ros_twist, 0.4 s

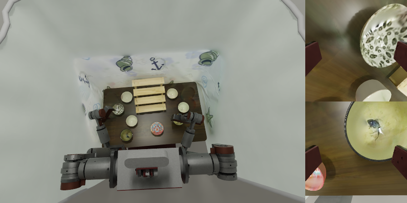R 323 -241 108, 9 18 -98, -24 -95 -20, 84. L 417 356 94, 25 -21 -94, 73 -60 33, 84. Camera 74 -34 1425, 32 0 -95, -4 -100 -1

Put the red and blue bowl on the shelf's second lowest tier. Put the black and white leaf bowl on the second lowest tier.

right_twist: {linear: {x: -0.132, y: 0.221, z: -0.036}, angular: {x: 0.49, y: -0.02, z: 0.16}}
right_gripper: {position: 0.084}
left_twist: {linear: {x: 0.000, y: 0.000, z: 0.000}, angular: {x: 0.00, y: 0.00, z: 0.00}}
left_gripper: {position: 0.084}
